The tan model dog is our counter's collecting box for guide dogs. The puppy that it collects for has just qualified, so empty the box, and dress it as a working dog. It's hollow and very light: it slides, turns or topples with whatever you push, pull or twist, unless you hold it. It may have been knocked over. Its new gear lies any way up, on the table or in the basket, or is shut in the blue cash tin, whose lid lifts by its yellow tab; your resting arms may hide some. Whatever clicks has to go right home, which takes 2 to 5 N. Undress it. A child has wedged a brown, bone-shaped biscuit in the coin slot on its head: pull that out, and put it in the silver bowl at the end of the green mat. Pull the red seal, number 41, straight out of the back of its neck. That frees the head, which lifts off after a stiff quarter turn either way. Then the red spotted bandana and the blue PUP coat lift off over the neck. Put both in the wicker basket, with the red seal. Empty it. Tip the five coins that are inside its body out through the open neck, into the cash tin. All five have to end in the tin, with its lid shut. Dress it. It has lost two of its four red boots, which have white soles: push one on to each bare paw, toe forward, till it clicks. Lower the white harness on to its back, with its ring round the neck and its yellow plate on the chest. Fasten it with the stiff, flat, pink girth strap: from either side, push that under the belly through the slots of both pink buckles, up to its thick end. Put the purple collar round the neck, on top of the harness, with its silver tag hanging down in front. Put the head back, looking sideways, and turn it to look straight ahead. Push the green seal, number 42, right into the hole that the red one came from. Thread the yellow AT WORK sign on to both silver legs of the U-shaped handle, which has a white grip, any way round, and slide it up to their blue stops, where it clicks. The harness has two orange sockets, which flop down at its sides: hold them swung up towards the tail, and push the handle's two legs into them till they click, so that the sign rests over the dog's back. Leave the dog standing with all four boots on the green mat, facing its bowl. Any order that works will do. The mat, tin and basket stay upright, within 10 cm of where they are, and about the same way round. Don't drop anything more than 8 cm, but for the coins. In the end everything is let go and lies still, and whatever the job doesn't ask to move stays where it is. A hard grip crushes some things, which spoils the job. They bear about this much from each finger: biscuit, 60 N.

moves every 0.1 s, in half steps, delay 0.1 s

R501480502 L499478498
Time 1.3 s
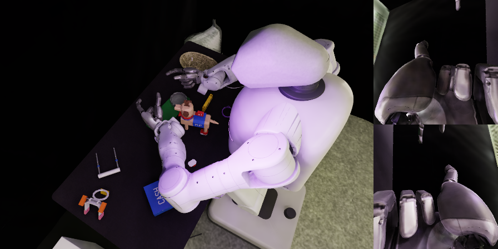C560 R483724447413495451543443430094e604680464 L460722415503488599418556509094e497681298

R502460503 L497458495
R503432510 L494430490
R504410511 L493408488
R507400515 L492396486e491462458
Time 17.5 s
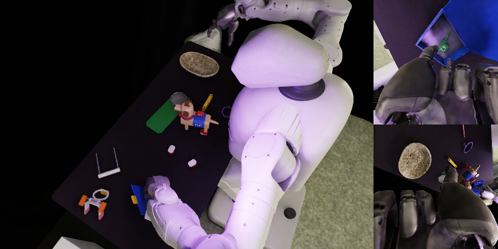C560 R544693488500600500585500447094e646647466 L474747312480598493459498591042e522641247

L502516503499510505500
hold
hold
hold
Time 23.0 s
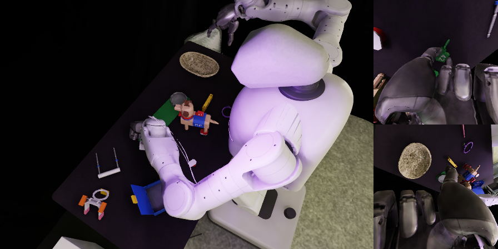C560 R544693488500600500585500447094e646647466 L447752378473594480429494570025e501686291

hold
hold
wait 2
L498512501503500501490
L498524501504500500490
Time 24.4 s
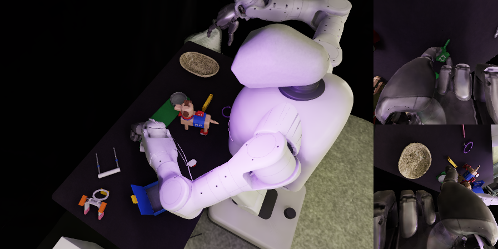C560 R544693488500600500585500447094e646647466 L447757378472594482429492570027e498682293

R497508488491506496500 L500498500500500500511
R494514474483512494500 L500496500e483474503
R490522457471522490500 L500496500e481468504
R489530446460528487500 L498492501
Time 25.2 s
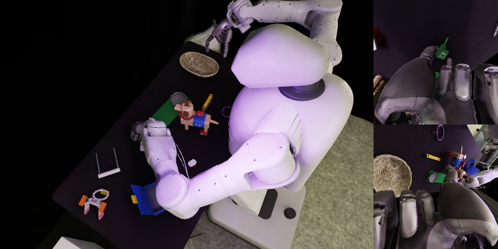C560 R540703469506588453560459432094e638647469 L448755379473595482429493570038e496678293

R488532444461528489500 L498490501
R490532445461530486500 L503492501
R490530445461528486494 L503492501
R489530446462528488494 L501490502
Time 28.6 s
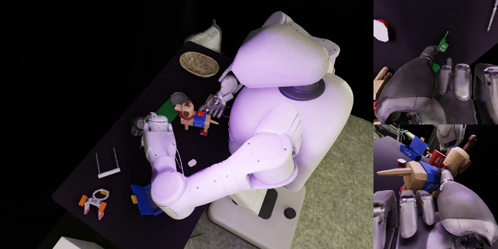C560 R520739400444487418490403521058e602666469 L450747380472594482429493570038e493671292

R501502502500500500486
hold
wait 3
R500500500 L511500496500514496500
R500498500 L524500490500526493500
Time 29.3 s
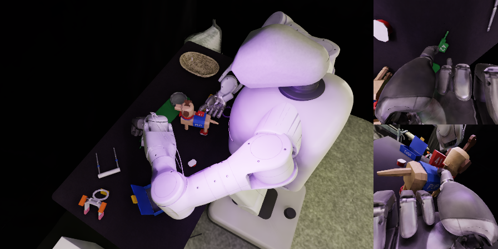C560 R520739400444487418490403522058e602666469 L451747380473595483432494573038e493670291

R500496500 L525500487500528493500
R500496500 L525500487500528493500
R501494497 L524500490499528494500
R501494497 L524500490498528492500e494470490
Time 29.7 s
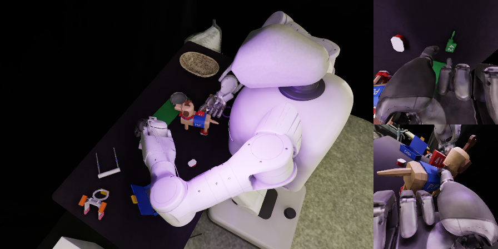C560 R520739400444488418490403521058e602666469 L457747377475596489449497586038e493666287

R499494498 L524500490500526493508e493468492
R499494498 L522500489499524494508
R500492500 L520500490499522494508
R500492500 L518500491501520495506
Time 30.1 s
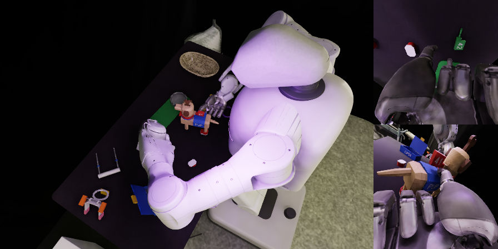C560 R520738400444488418490403521058e602665469 L462747375479597492466500594047e492662285

R499494498 L522500489500524493500
R499494498 L524500490499526494500e494476501
R500492500 L521500492499524494505e491474505
R500492500 L521500492499524494505
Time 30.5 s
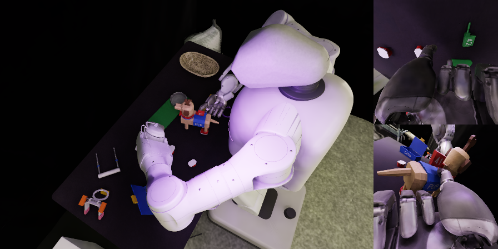C560 R520737400444488418490403521058e603665470 L467747373483598495483502599051e492659284

R497494499 L521500492500522496507
R497494499 L520500490501522495506
R500494500 L522500489500524493500e493478511
R500494500 L523502488498526492500e490472518
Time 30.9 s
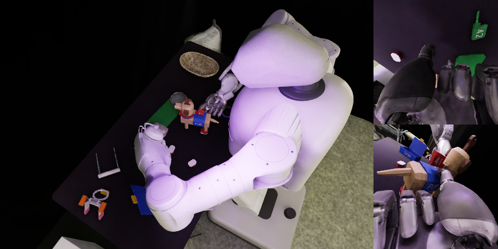C560 R520736400444488418490403521058e603664470 L472748371487599498501502600058e491657284

R500494500 L524500490498528492500
R499494498 L525500492500528493500
R499494498 L532500488499534491500
R500494500 L539500484498542489500e489476528
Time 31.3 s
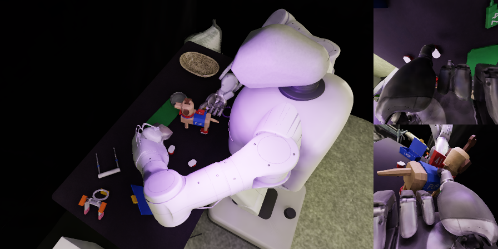C560 R520736400444488418490403521058e603664470 L478748368493600499524502597058e490653288

R500494500 L532502488499536491500e487466536
R499494498 L523500491500526493500
R499496498 L513500495500514496500
hold
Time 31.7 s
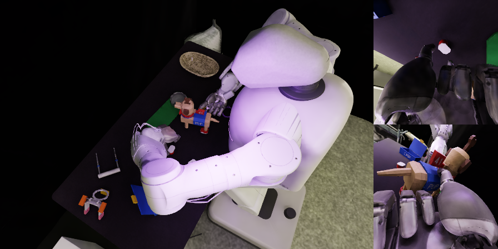C560 R520735400444488418490403521058e604663470 L483748366499600500543500590058e488648293

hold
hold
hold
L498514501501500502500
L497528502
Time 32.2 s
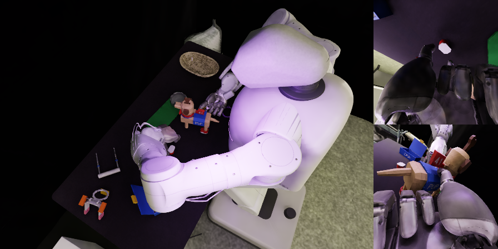C560 R520735400444488418490403521058e604663470 L483749366498600500543500590058e488648295

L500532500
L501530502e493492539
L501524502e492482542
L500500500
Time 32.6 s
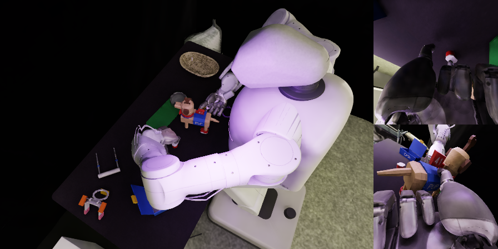C560 R520735400444488418490403521058e604663470 L483753368499600502542498591058e487650296

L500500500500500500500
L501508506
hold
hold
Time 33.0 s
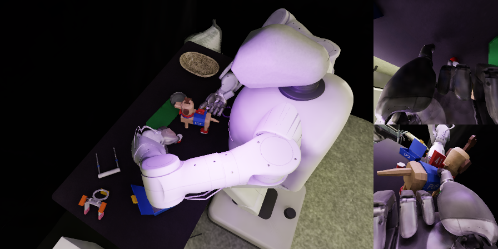C560 R520735400444488418490403521058e604663470 L483753367499600502542498591058e487650297

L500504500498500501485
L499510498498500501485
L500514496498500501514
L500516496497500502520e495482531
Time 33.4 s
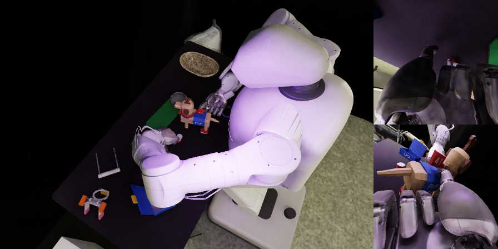C560 R520735400444488418490403521058e604663470 L483754367498600501542499591053e487650299

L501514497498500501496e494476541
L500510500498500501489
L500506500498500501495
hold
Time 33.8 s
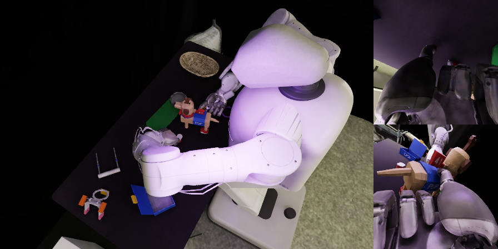C560 R520735400444488418490403521058e604663470 L483757367498600500542501591052e486648303

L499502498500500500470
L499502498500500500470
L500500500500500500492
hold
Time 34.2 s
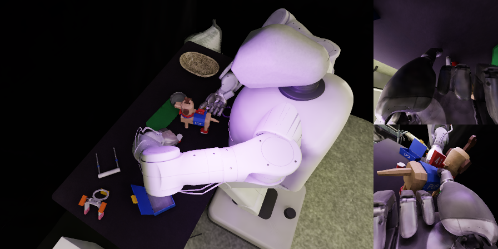C560 R520735400444488418490403521058e604663470 L483757367498600500542501591019e486648303

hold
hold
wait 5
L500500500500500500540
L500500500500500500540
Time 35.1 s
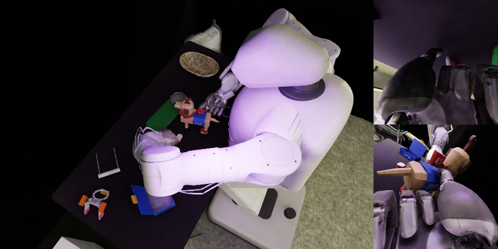C560 R520735400444488418490403521058e604663470 L483757367498600500542501591040e486647303

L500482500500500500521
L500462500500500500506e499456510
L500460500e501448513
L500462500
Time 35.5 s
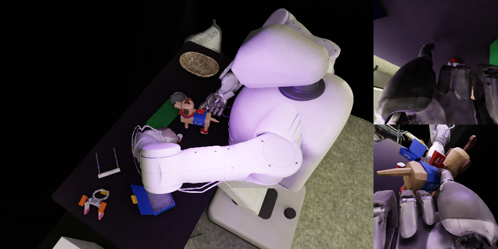C560 R520735400444488418490403521058e604663470 L483751367498600500542501591061e486643304

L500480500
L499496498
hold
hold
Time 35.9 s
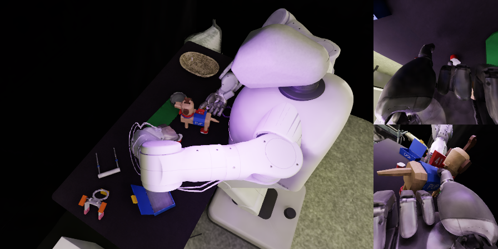C560 R520735400444488418490403521058e604662470 L483748367498600500542501591061e487639303

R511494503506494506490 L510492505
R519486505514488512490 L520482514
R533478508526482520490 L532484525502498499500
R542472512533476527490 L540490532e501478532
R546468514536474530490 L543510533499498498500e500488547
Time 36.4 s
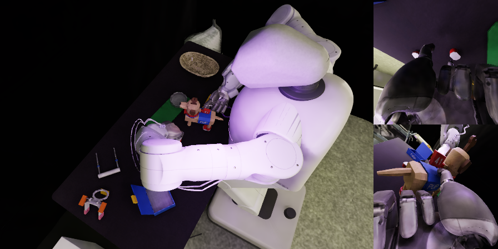C560 R527730401458496409503400503058e610658472 L489745372498600501541500591061e487638306

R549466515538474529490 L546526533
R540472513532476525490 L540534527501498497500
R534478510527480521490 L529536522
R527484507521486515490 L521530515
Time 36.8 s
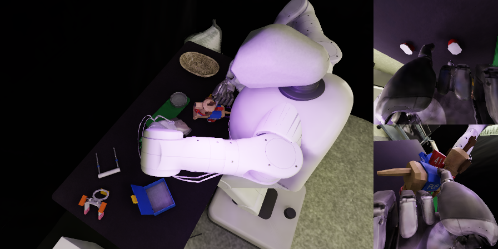C560 R537724403475513404524405481058e619652473 L497752378500600501540500592061e486639313

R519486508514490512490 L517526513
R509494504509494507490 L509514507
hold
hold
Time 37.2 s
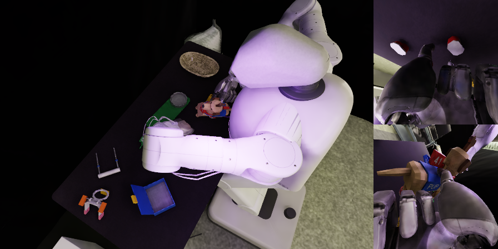C560 R539722404479518404530408476058e623650472 L499755379500600501540500592061e486643316

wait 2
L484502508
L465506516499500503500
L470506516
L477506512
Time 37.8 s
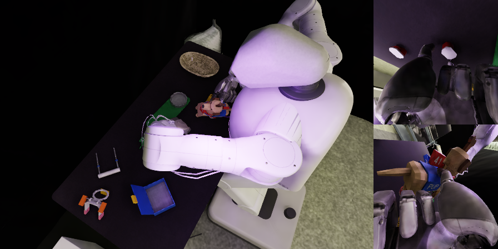C560 R539723404479518404530408476058e623650472 L494756381498600500540500592061e487644318

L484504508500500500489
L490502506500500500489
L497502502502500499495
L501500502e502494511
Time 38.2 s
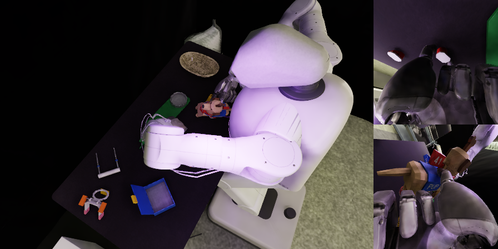C560 R539723404479518404530408476058e623650472 L491757383498600501540500592052e487645319

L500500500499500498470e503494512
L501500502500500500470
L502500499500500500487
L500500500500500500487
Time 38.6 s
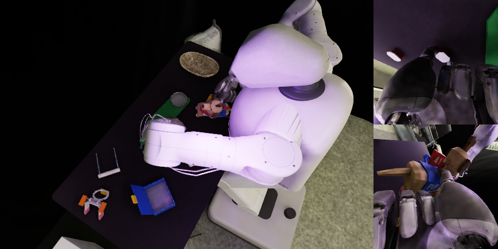C560 R539723404479518404530408476058e623650472 L491757383499600501540500592037e487644320

L500500500500500500487
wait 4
L500484500
L500468500
L497466499
L499468498
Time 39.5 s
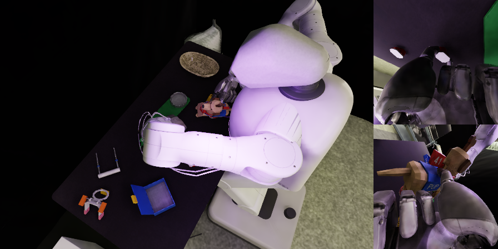C560 R539723404479518404530408476058e623650472 L491752383499600501540500592036e487641319

L499482498e502480503
L499496498e503490510
hold
hold
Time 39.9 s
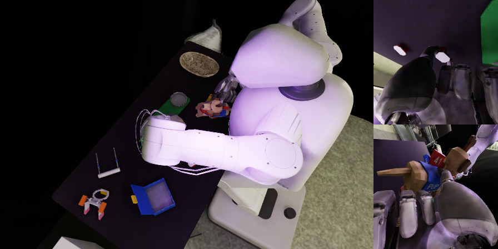C560 R539723404479518404530408476058e623650472 L491749382499600501540500592036e487638319

hold
R498494504504496507490
R494490506508490514490
R491486508514482520490
R490482511519478524490
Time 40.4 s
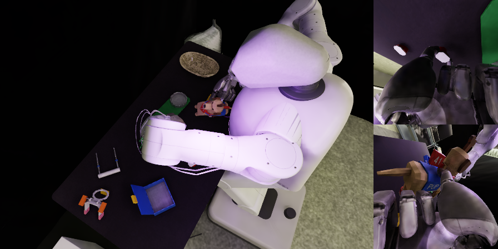C560 R538721405485523404541413473058e623649472 L491749382499600501540500592036e487638319

R488480512521476527490 Le504492514
R487478513523472531490 Le503490517
R487478513523472531490
R487478513522472529490
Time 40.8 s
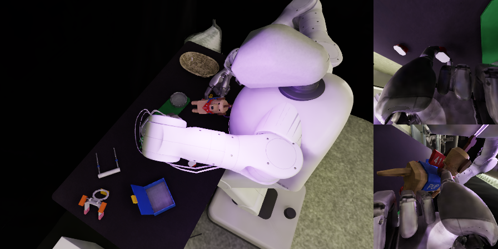C560 R535716408497538407565430470058e622646472 L491749383499600501540500592036e487637320

R488478514524472528490 L502494503500486493490
R488478514524472528490 L502490508502474485490
R487478513524470525490 L504484511506460475490
R487478513524470525490 L507480515508450470490
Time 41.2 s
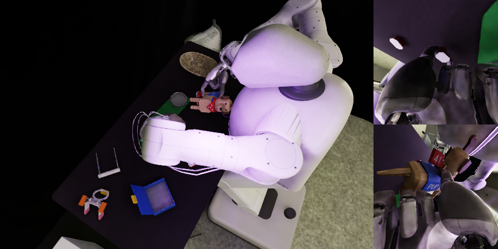C560 R532712411508555417584451476058e620644473 L492747384510599504521494598036e487638316

R485478514525470527490 L507478515504446467490
R485478514524470525490 L507478515503446466490
R487478513526470524490 L507478515502448464490
R487478513528470523490 L507478515499450463490
